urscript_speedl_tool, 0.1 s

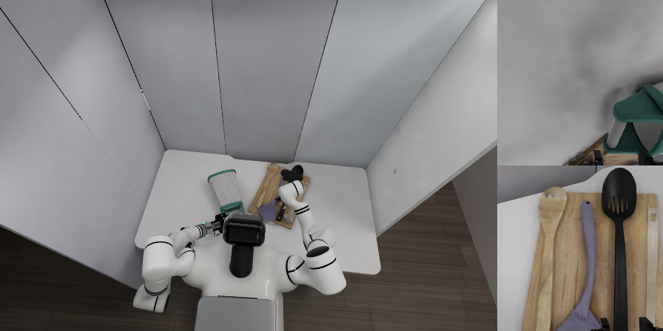R 191 1214 575, 3 96 29, 95 7 -31, 38. L -80 1233 481, 56 66 49, -33 -37 87, 44. Camera 1324, 1 84 55, 100 -2 0

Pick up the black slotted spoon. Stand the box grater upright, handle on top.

speedl(in_tool([0.012, 0.010, 0.015, -0.21, -0.08, 0.17]), a=5) # right
rq_move(98) # right
speedl(in_tool([0.016, 0.006, 0.004, -0.17, 0.08, 0.25]), a=5) # left
rq_move(76) # left
